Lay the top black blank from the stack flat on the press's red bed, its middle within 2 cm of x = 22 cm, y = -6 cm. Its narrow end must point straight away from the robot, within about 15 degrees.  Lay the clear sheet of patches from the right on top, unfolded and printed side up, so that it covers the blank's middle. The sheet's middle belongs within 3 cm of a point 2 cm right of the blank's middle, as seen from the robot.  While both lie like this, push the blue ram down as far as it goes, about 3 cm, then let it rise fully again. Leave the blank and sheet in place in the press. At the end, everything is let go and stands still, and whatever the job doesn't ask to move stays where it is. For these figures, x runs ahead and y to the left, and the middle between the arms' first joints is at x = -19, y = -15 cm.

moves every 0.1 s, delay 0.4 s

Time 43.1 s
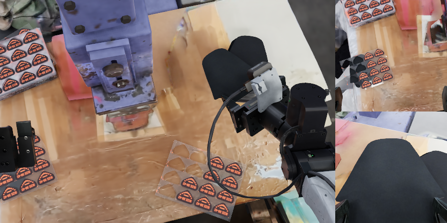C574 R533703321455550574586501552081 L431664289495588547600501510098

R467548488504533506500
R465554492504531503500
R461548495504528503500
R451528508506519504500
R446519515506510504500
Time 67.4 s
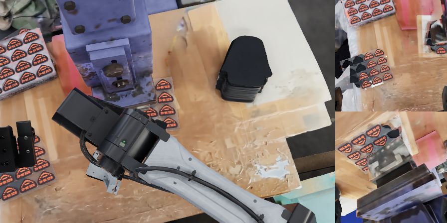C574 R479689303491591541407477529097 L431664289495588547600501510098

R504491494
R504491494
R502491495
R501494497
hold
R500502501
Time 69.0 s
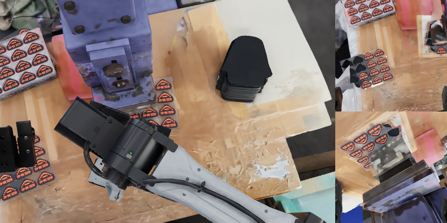C574 R480686300489589544408475529097 L431664289495588547600501510098

hold
hold
hold
hold
hold
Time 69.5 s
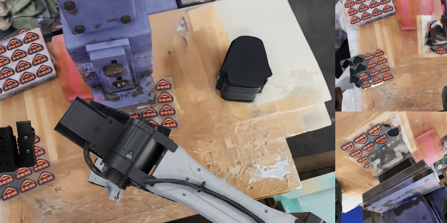C574 R480686300489589544408475529097 L431664289495588547600501510098

done
